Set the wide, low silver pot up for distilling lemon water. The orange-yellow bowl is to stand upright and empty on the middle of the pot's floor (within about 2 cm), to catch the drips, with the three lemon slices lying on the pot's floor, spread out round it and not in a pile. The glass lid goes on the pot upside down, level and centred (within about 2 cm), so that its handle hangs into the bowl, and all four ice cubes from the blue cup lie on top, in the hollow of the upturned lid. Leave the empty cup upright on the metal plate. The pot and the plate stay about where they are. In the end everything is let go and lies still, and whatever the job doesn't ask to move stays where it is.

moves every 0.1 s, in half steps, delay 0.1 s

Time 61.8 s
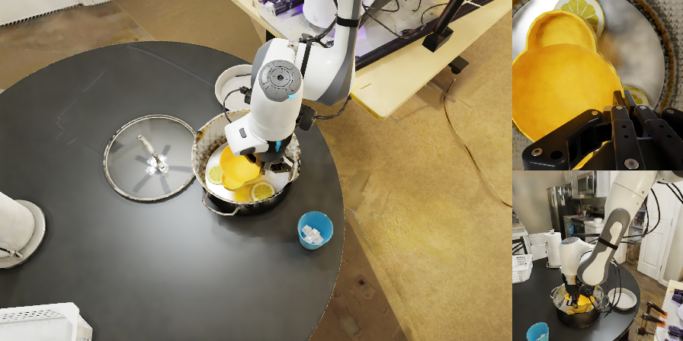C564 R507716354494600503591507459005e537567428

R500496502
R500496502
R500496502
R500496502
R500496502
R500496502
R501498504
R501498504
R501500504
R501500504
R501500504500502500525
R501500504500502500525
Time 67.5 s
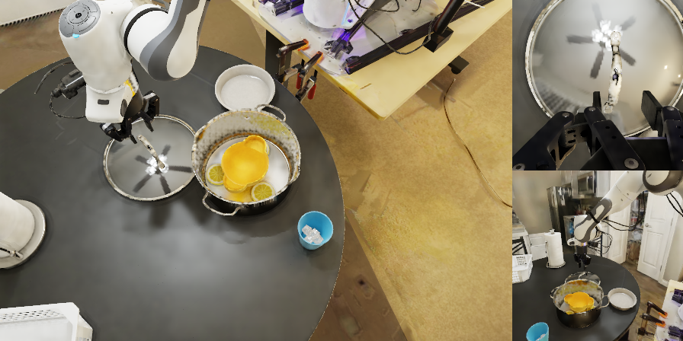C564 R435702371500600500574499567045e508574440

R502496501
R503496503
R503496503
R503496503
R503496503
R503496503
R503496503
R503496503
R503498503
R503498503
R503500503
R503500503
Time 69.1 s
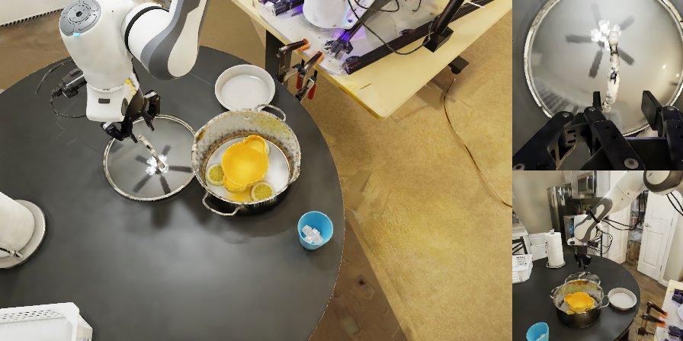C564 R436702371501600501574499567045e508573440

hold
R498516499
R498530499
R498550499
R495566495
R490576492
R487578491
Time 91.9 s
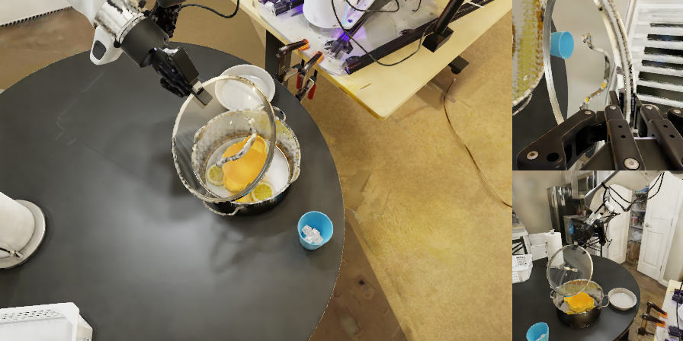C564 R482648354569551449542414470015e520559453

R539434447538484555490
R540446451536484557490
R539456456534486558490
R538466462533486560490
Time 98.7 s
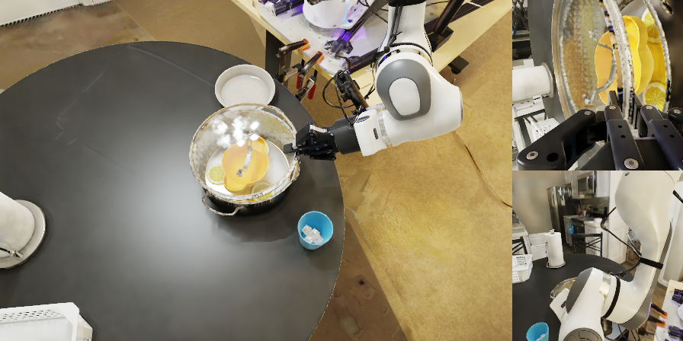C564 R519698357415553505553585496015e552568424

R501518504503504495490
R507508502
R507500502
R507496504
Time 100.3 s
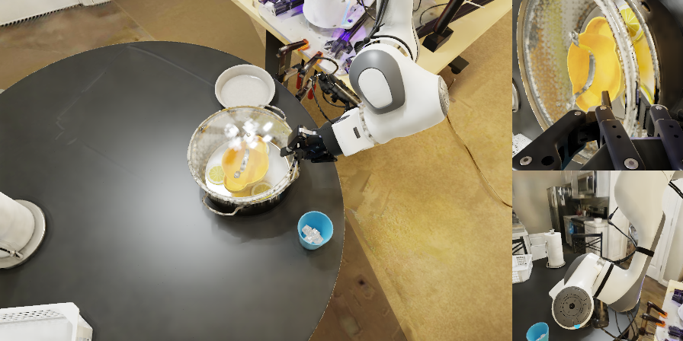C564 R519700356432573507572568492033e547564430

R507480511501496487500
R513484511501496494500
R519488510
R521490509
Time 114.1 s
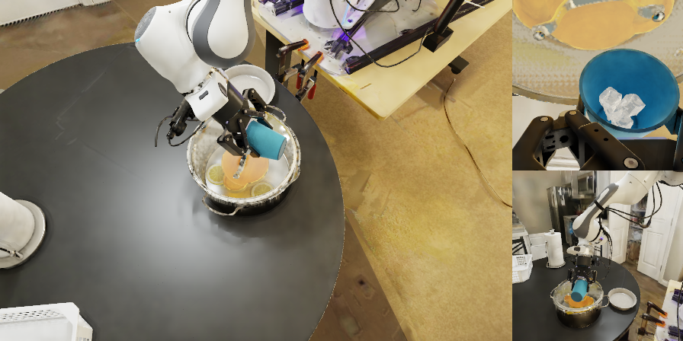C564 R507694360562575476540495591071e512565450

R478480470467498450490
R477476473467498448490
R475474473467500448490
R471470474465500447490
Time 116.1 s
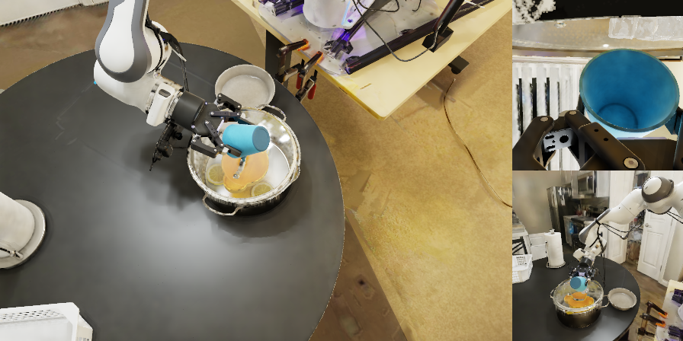C564 R500689358589525462539500592071e487589455

hold
hold
hold
hold
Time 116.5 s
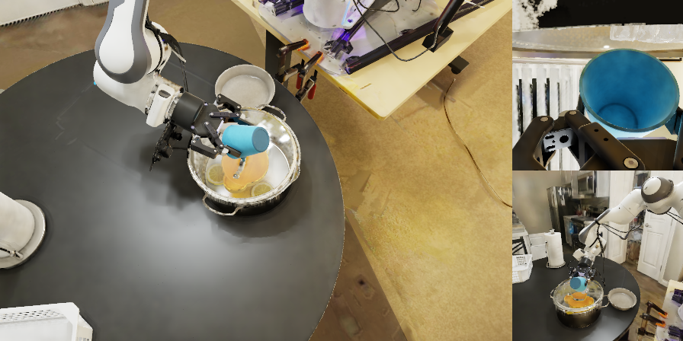C564 R499689358589526463539500592071e487589455

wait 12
R503500503
R514500499504502507490
R523498494506502515490
R541494484514502532490
R556490474519502545490
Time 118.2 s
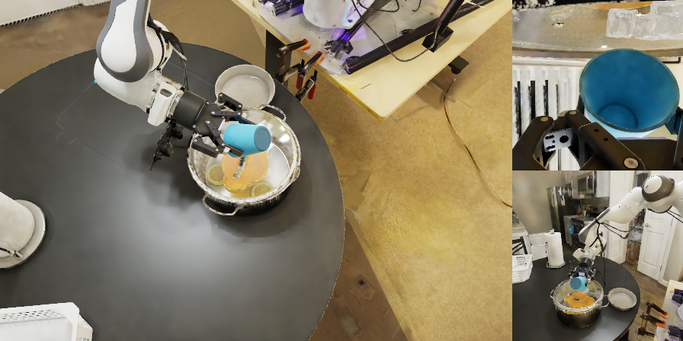C564 R501689358588530463538499592071e491584454

R564474474527502561490
R565460478533502570490
R546450512547508561490
R527446545559514550490
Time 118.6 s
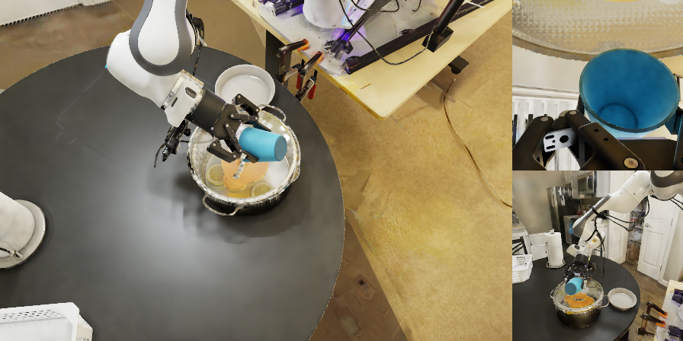C564 R510684351577556470539497592071e505570451

R498458587572526528490
R474472613579534514490
R464486626583542505490
R463494630586544500490
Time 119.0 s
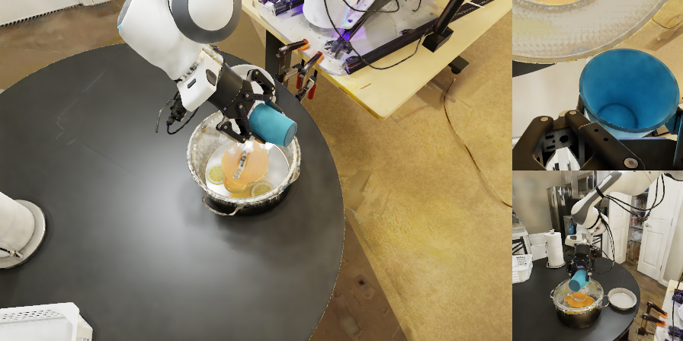C564 R510676364567572484552468579071e521558453

R468502625586544500490
R473506620587544502490
R474508615588542506490
R474508615588542508490
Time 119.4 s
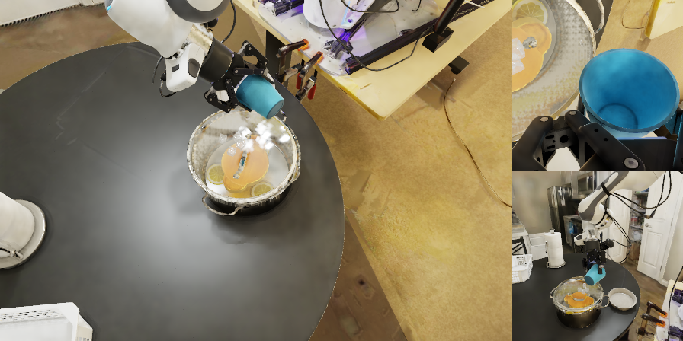C564 R505675382567574501566440545071e524556456

R474510613587542510490
R473514609587542510490
R474526605586542514490
R474536599586540516490
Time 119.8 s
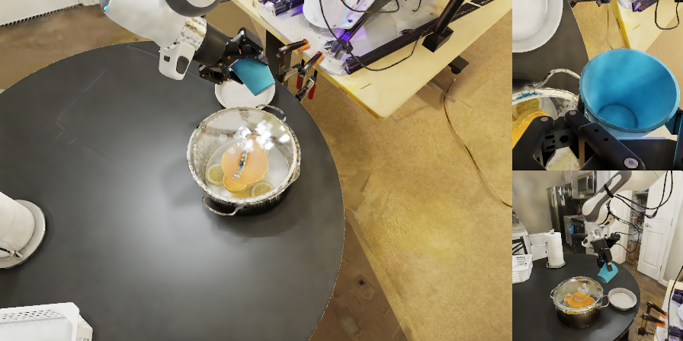C564 R502675399567572517573432500071e524556457

R476556588587540520490
R478574579588538522490
R479594569587536527490
R480608560585534529490
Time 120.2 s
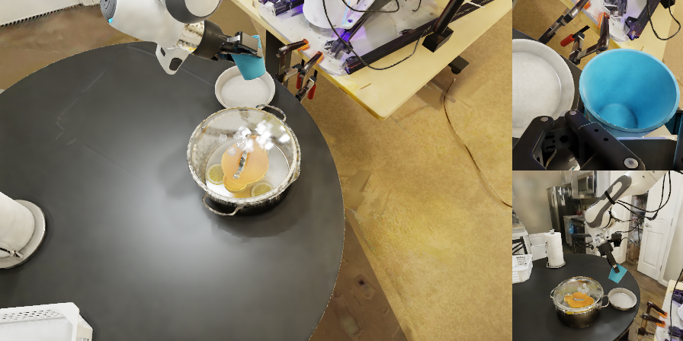C564 R500682413565568533575449458071e520558454

R478616553584534533490
R474622545583532536490
R473626531569526531490
R472628521556520526490
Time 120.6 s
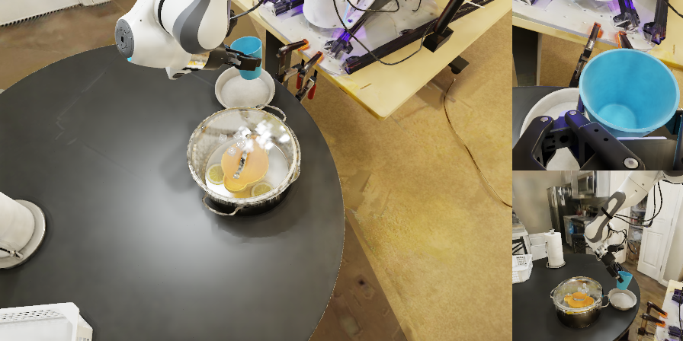C564 R499695422563560549570483430071e513565448

R475626508537510518490
R477622499521504511490
R480604494510500508490
R482588492506498507490
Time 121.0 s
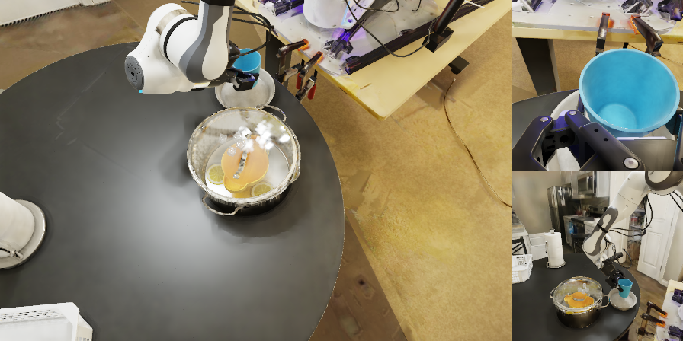C564 R498709424563556553566497425071e506574442

R484570492503496505490
R484560492503496505490
R486548493501496506490
R486540495501496506490
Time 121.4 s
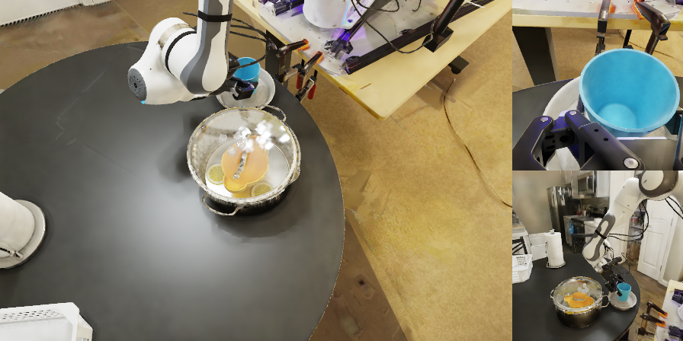C564 R498714424563556553565498424071e504578439

R488534495501494504490
R489532496501494504490
R489532496501494504490
R491532496501494504490
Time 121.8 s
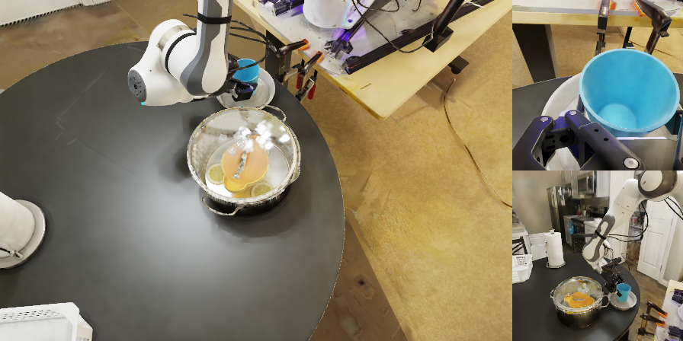C564 R497715424563557554566499425071e503580439

R493528496
R497522495
R499512494
R499502496
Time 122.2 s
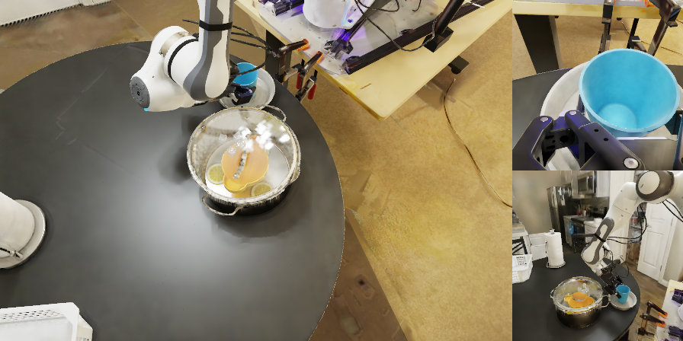C564 R496719423561557555567500426071e502582438

R500496498
R500494500
R500494502
R501494504
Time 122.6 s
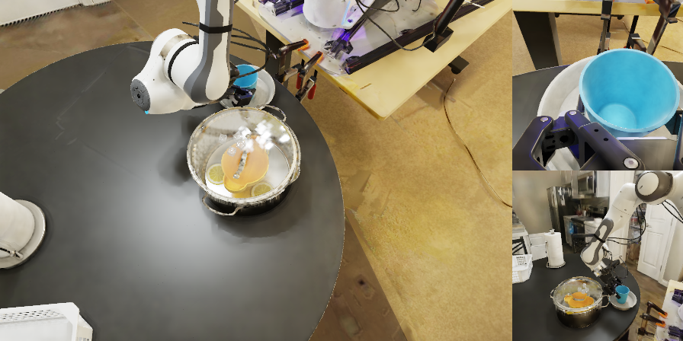C564 R496719423561557555567500426071e502582438

R501494504
R503494503
R503494503
R502494501
R502496501
R503496503
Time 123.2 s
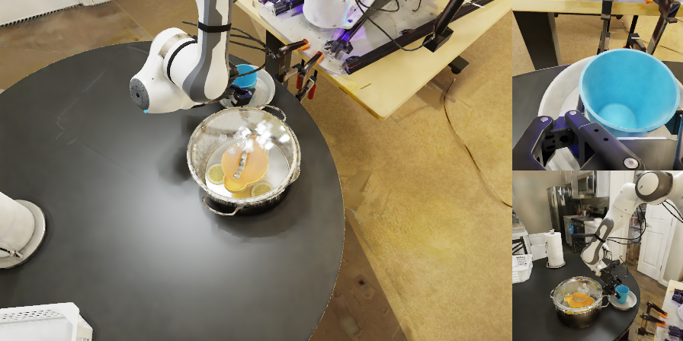C564 R496719423561557555567500426071e501582438

R503496503
R503496503
R503496503
hold
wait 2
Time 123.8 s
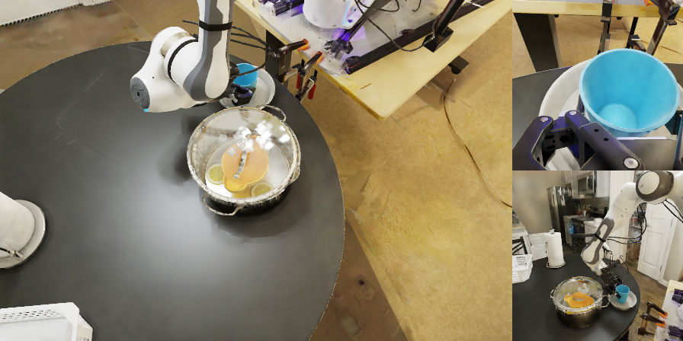C564 R496718423561557555567500426071e502582438

hold
R500502498500500500518
R500502498500500500518
R500502498500500500518
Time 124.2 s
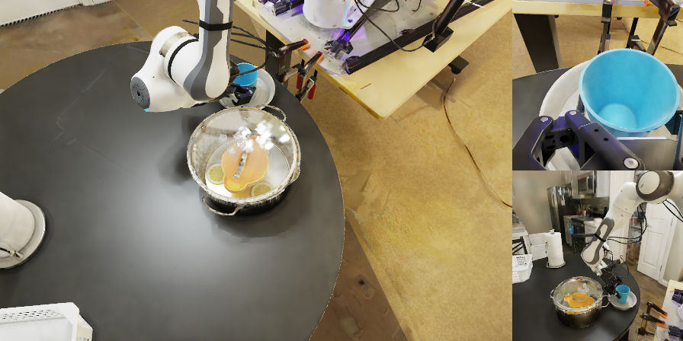C564 R496718423561557555567500426078e502581438

R500502498500500500511
hold
hold
hold
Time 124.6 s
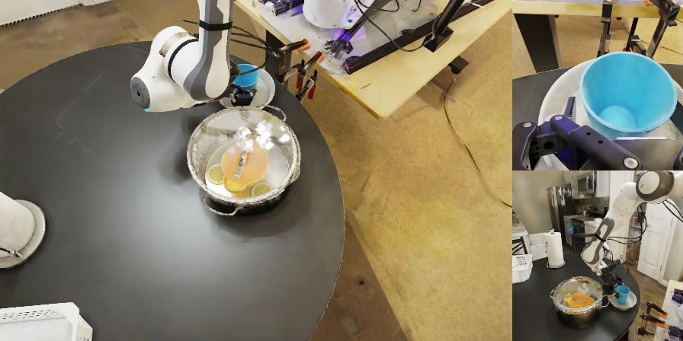C564 R496718423561557555567500426089e502581438

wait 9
R492498492
R486496485
R476492477
R471488472
R469482473
R469478473
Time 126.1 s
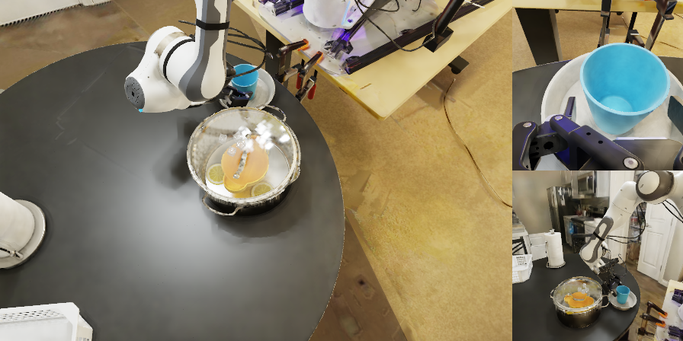C564 R492717419560559554567500426089e502582438

R468466471
R465454465
R464432463
R465418465
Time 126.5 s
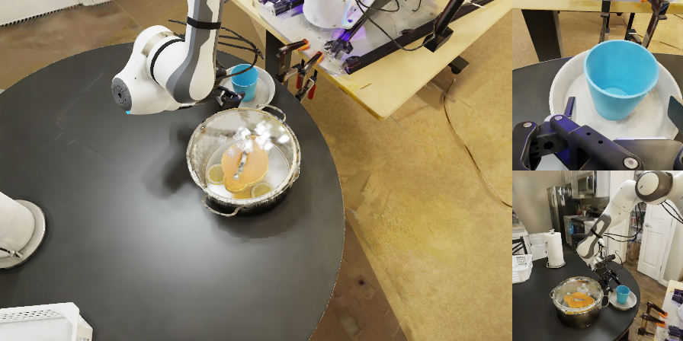C564 R487711416560558555567501426089e502582438

R472414470
R477414473
R485430481
R492446485
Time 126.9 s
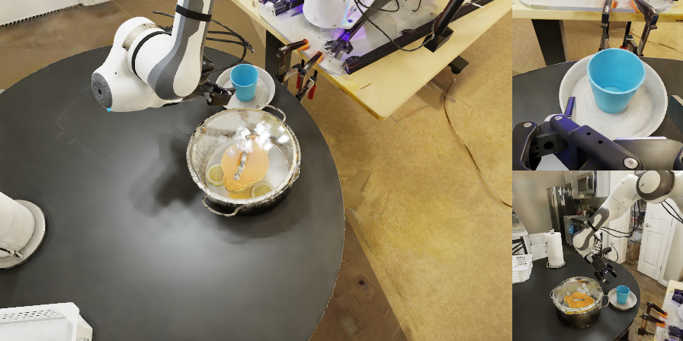C564 R482700411559558556568502426089e503581438

R500466492
R505480495501502494500
R508488498501502494500
R510490498501502494500
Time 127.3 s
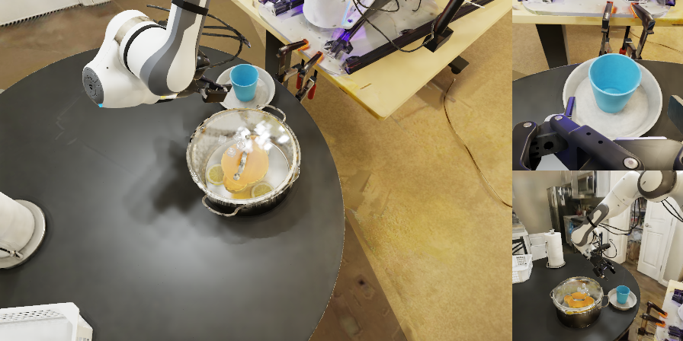C564 R481697411559558556568502426089e504579438

R508490498501502494500
R508490498499502494500
R505492497
R503496497
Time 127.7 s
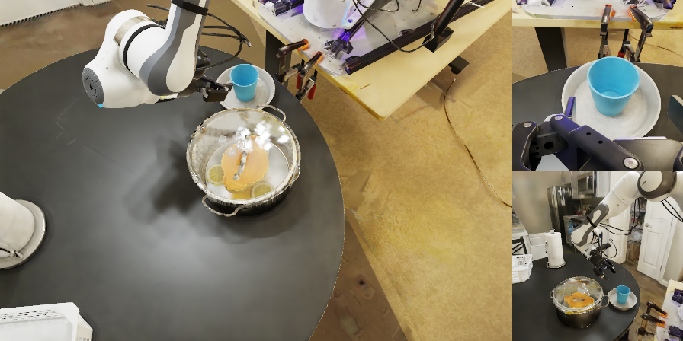C564 R482696411560557556567501426089e504579438

hold
hold
hold
hold
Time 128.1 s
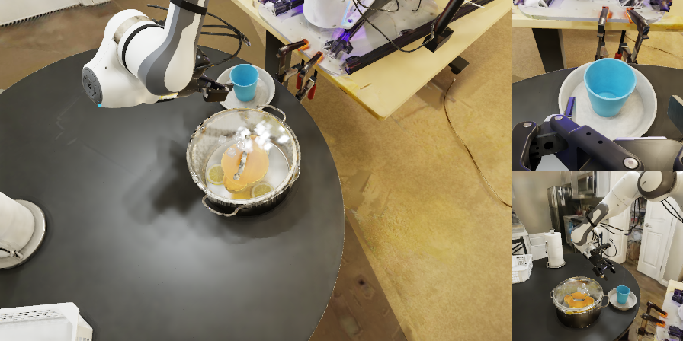C564 R482696410561557555567500426089e504579438

hold
hold
hold
hold
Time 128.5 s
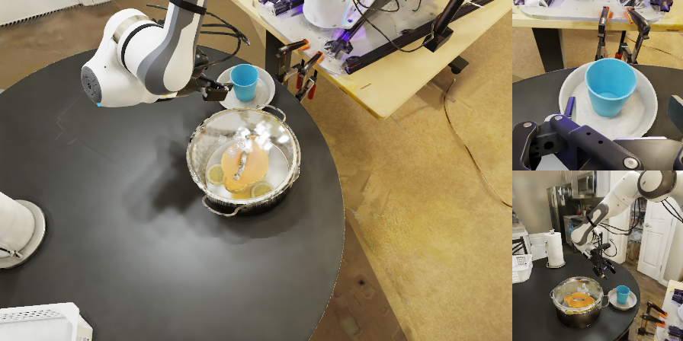C564 R482696410561557555567500426089e504579438

hold
hold
hold
hold
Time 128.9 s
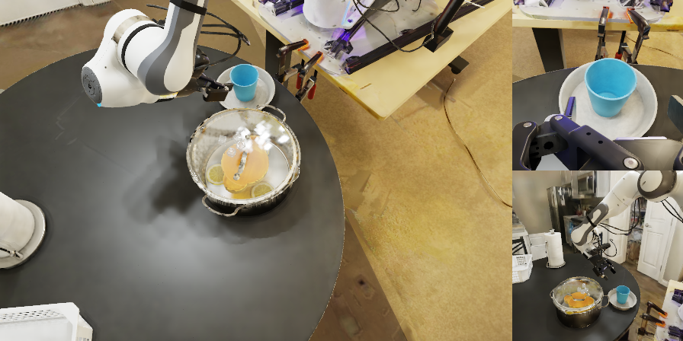C564 R482696410561557555567500426089e504579438

hold
hold
hold
hold
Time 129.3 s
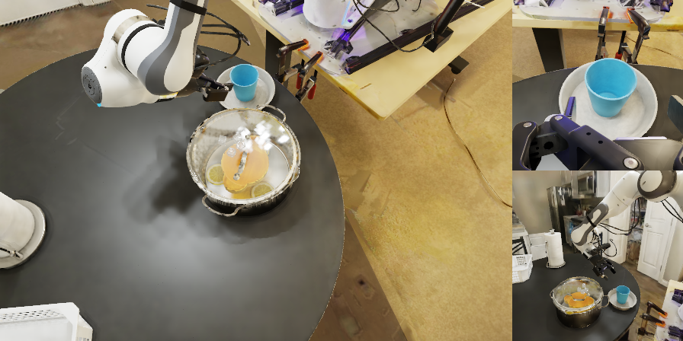C564 R482696410561557555567500426089e504580438

hold
hold
hold
hold
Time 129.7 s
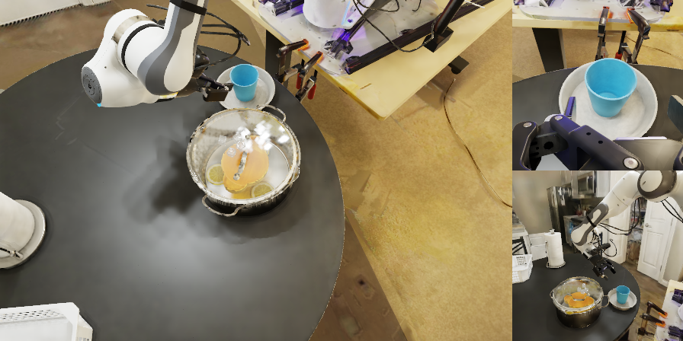C564 R482696410561557555567500426089e504580438

done
